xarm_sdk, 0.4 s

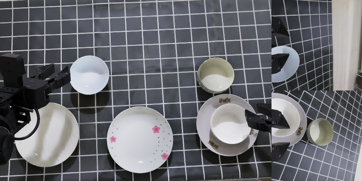R 253 -323 120, 42 29 -86, 40 -91 -11, 33. L 398 212 119, 57 -31 -76, -24 -95 20, 40. Camera 150 9 1040, 19 -1 -98, -5 -100 0
right.set_servo_cartesian([252.9, -323.0, 119.6, -172.6, -30.0, 20.0])
right.set_gripper_position(264)
left.set_servo_cartesian([398.3, 212.3, 118.9, 165.0, -37.9, -4.6])
left.set_gripper_position(314)

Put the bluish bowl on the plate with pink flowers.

right.set_servo_cartesian([253.0, -323.3, 120.2, -172.6, -29.9, 20.1])
right.set_gripper_position(270)
left.set_servo_cartesian([409.4, 210.0, 107.3, 162.0, -32.4, -5.0])
left.set_gripper_position(308)
